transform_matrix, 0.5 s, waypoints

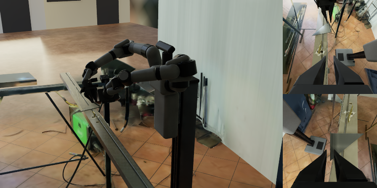R 419 -172 1102, -16 71 -68, 97 23 1, 20. L 413 65 1182, 0 -70 -71, -100 0 0, 22. Base. Camera 830 1650 1817, -34 -88 -34, -93 36 0
right matrix: -0.160 0.974 -0.162 0.419 0.663 0.228 0.713 -0.172 0.731 0.007 -0.682 1.102; gripper: 0.020
left matrix: 0.002 -1.000 0.002 0.413 -0.712 -0.002 -0.702 0.065 0.702 0.000 -0.712 1.182; gripper: 0.022
base: 0.000 0.000 0.000

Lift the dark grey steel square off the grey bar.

right matrix: -0.161 0.975 -0.152 0.421 0.666 0.221 0.713 -0.173 0.729 0.014 -0.685 1.096; gripper: 0.000
left gripper: 0.023
